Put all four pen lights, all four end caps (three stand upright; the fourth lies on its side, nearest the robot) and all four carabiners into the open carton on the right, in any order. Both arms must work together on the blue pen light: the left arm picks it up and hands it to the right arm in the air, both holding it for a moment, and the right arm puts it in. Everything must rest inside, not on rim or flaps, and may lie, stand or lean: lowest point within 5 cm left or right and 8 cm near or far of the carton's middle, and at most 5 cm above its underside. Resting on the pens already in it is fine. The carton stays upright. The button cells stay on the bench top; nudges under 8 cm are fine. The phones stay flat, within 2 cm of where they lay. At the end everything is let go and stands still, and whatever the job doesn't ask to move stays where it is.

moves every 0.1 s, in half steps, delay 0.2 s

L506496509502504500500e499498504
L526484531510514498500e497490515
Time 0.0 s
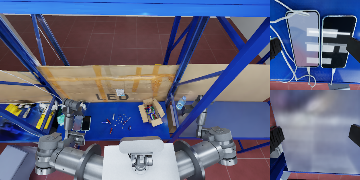C555 R635806388499600498600501507096e647788338 L370803379500600502600500507096e368787327

L554466557518528498500e497482530
L583450575524542497500e496472544
L609438582528552496500e494462553
L630428575530560497500e491454560
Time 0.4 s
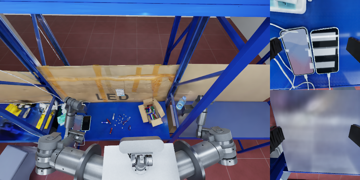C555 R635806388499600498600501507096e647788338 L379798389503599512599498490096e368784332

L649426558530566497500e490448562
L662432535526570496500e490440564
L663444504520572497500e490434564
L652460475515570501500e489432560
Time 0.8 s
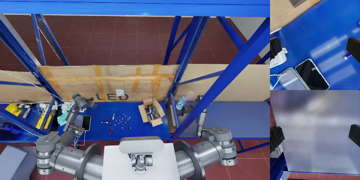C555 R635806388499600498600501507096e647788338 L411782403518594529583502444096e366774344

L637480452509564502500e490430556
L617496436501560504500e491432549
L588510427497554505500e491434543
L565520426493544506500e489440533
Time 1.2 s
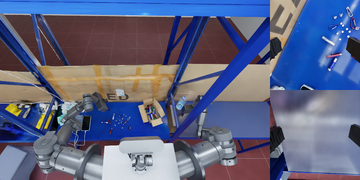C555 R635806388499600498600501507096e647788338 L445775395533591523543508410096e364760357

L544524431491534506500e492448528
L525522441491526504500e490458521
L513518458493518504500e493470514
L505510478497510503500e495484507
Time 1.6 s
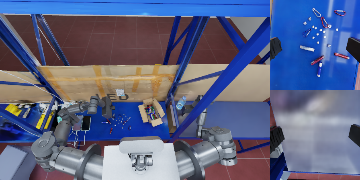C555 R635806388499600498600501507096e647788338 L459780379535593507511503401096e362747364

L500504492e498494502
hold
hold
hold
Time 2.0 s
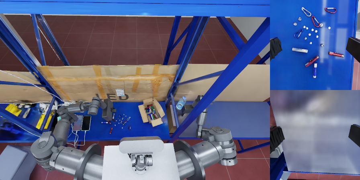C555 R635806388499600498600501507096e647788338 L460782375534594502505500400096e362744366

hold
L502500500498498500500e500498502
L509504494496496501500e505490505
L518510490494492501500e509480512
L524516486491486504500e517468519
L527520484487480507500e524460523
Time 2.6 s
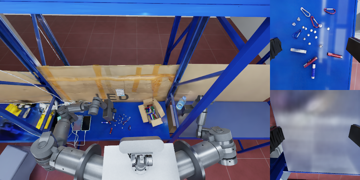C555 R635806388499600498600501507096e647788338 L461783373534594501507498400096e363742367

L527526484486476509500e526452525
L524532486484472512500e529444526
L516534490485466514500e531438526
L509536496487462515500e530432524
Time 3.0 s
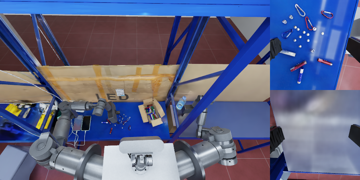C555 R635806388499600498600501507096e647788338 L467788370529596496524488404096e367733372

L498542502488458517500e532428521
L489542513490452519500e531426520
L481542523492448518500e530424516
L473540533494446518500e529424512
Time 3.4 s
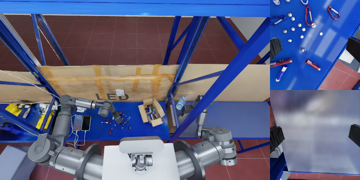C555 R635806388499600498600501507096e647788338 L469797369519598493555483418096e374718377

L465534543498446519500e528428508
L460528548500448516500e526432504
L458522551501450514500e521436501
L457514553505452511500e518444500
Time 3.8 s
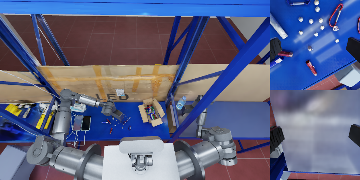C555 R635806388499600498600501507096e647788338 L462806376509599494586490449096e381702379

L460510550506458509500e514450497
L465506543506466507500e512462497
L473502533503474505500e508472498
L484500520503484503500e506484499
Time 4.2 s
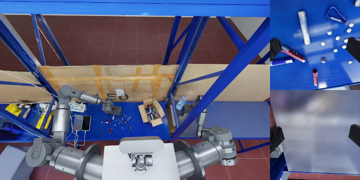C555 R635806388499600498600501507096e647788338 L454809387502600499598498481096e384691379

L495500507e502494500
hold
hold
hold
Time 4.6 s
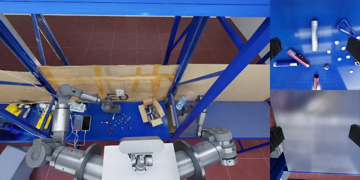C555 R635806388499600498600501507096e647788338 L451809390500600501600500491096e385688378

hold
L498502500500498500460
L498506498500494500460
L498510498500492500460
L495510497500494500468
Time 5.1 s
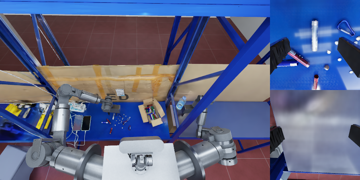C555 R635806388499600498600501507096e647788338 L451810390500600501600500492065e385688378

L495508497500494500489
L497508497500492500500
L498514498
L498520500e497522503
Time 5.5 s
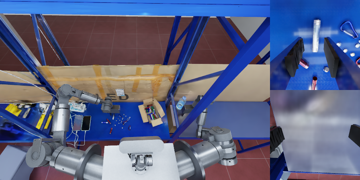C555 R635806388499600498600501507096e647788338 L450812390500600501600500498029e385689379

L500520500e497524503
L502520498
L500520498
L498520500
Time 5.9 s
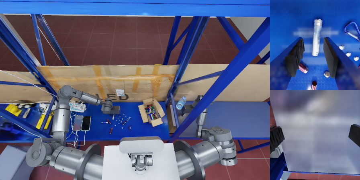C555 R635806388499600498600501507096e647788338 L450815390500600501600500499028e385692379

L500518500
L500514498
L500510498
L500506500
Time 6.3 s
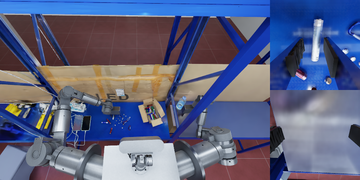C555 R635806388499600498600501507096e647788338 L450819389500600501600500499028e386695379

L500502500498500500482
L500502500500500500482
L500502500500500500495
hold
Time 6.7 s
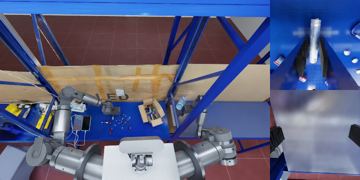C555 R635806388499600498600501507096e647788338 L450820389500600500600500499014e386696379

hold
hold
L500488500
L500478500
L500474502e485492499
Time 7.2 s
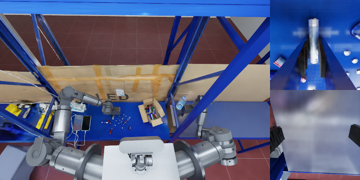C555 R635806388499600498600501507096e647788338 L450820389500600500600500499012e386696379

L500474500e485492499
L500476500
L500474502
L500484500
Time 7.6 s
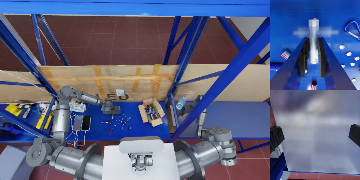C555 R635806388499600498600501507096e647788338 L450815389500600500600500499012e384693379

hold
hold
hold
L516500507503506497500e506506501
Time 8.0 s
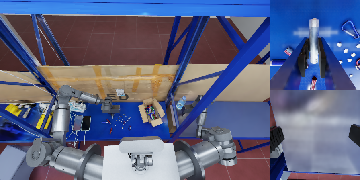C555 R635806388499600498600501507096e647788338 L450812389500600500600500499012e384692379

L561498517509524494500e525524502
L618496524518544488500e554548502
L671490522525558482500e573566498
L710478511529566481500e590586490
L729464495532566476500e600600479
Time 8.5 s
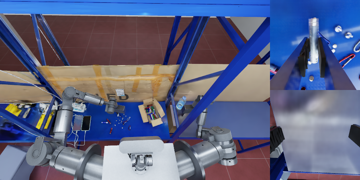C555 R635806388499600498600501507096e647788338 L469810394509599510596494473012e391699379

L729452480531560474500e599606465
L709446473530552477500e598606453
L677450468526542480500e590602445
L639460470521530485500e578592439
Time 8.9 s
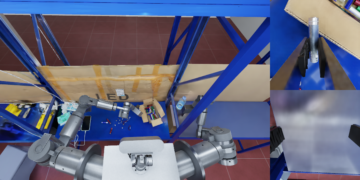C555 R635806388499600498600501507096e647788338 L518800394534590525570493429012e412720373

L601474475516520490500e565574442
L565488479511514493500e547554452
L534496486503508497500e524532472
L511500493e510510490
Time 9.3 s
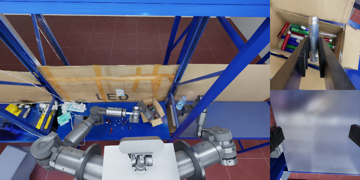C555 R635806388499600498600501507096e647788338 L546792390549581531553500415012e428737362

hold
hold
hold
hold
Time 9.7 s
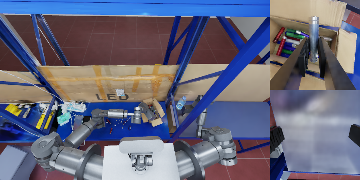C555 R635806388499600498600501507096e647788338 L549792389551581530551500414012e430741358

L500512500
L500522500
L500524500
L498522500
L498522500
L500524500
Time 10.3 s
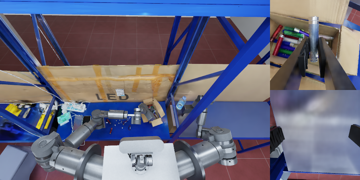C555 R635806388499600498600501507096e647788338 L549796389551581530551500414012e430743358

L500524500
L498524500
L498524500e496502501
L500522500e497500503
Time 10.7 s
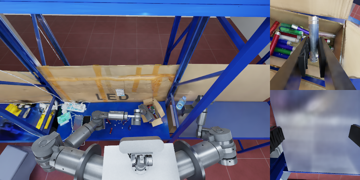C555 R635806388499600498600501507096e647788338 L549801389551581530551500414012e430745356

L498522502
L498524500
L500522500
L500522500
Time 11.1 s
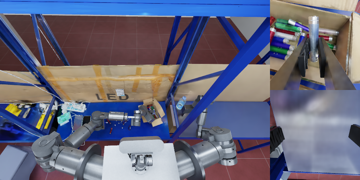C555 R635806388499600498600501507096e647788338 L549806389551581530551500414012e430746356

L500520498
L500518498
L498514500
L498508500
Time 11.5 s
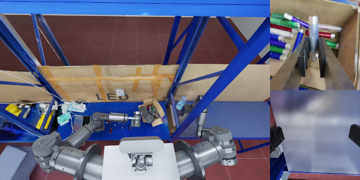C555 R635806388499600498600501507096e647788338 L549810389551581530551500414012e430748355

L500504500500500500516
L500502500500500500516
hold
hold
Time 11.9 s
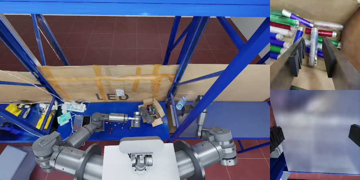C555 R635806388499600498600501507096e647788338 L548812389551581530551500414026e430749354

hold
hold
L500488500
L500478500
L500474502e497478515
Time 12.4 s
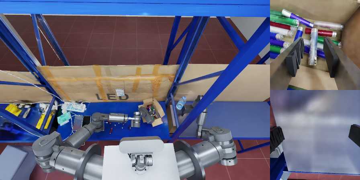C555 R635806388499600498600501507096e647788338 L548811389551581530551500414028e430748355

L500474502e497476515
L500472502
L500472500
L500474502
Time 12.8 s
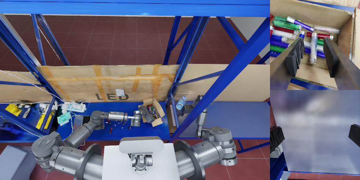C555 R635806388499600498600501507096e647788338 L548806389550581530551500414028e429745357

L502474502
L502474500
L500474500
L500472500
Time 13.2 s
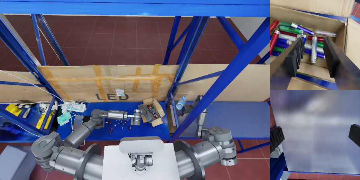C555 R635806388499600498600501507096e647788338 L548800389550581530551500414028e429742358

L500472502
L500474502
L500474500
L502474500
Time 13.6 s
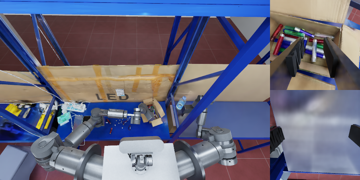C555 R635806388499600498600501507096e647788338 L548795389550581530551500414028e430739360

L502474500e498476511
L500484500e498482509
L498494502
hold
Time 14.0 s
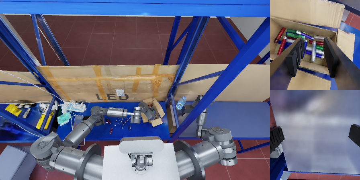C555 R635806388499600498600501507096e647788338 L549790389551581530551500414028e430736361

hold
L491506498498498500500e494504501
L467520489490490502500e481514504
L433538476479480505500e461526509
L401550463471474509500e443534511
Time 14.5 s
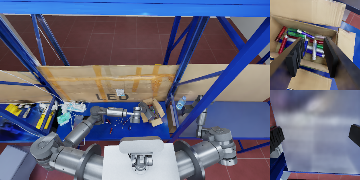C555 R635806388499600498600501507096e647788338 L546791388549582529553499415028e427737362

L377556454468470511500e427542511
L354556445464464514500e415548507
L336550439465460518500e406550501
L327542435470460519500e401548496
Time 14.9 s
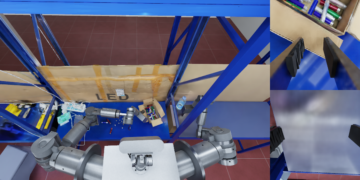C555 R635806388499600498600501507096e647788338 L522802379537591519571486431028e414744364

L323534434474460520500e397546489
L324524438478460521500e400540484
L335514441483464522500e407534480
L353506448488470521500e419526479
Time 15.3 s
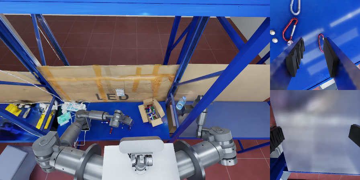C555 R635806388499600498600501507096e647788338 L483810365518598506591486461028e392754363

L378502458493476516500e430520479
L409500472496482511500e447514483
L447498483497490507500e469508491
L482500494e489502496
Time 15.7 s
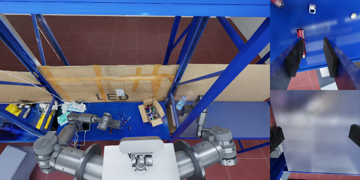C555 R635806388499600498600501507096e647788338 L453811354502600501598498482028e376760359

hold
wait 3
L500510498
L499522496500502500500
L500526498
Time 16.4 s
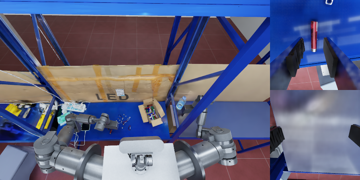C555 R635806388499600498600501507096e647788338 L448812353500600500599500485028e372761357

L498524500e501528477
L498524498e502532473
L501524496
L500514500
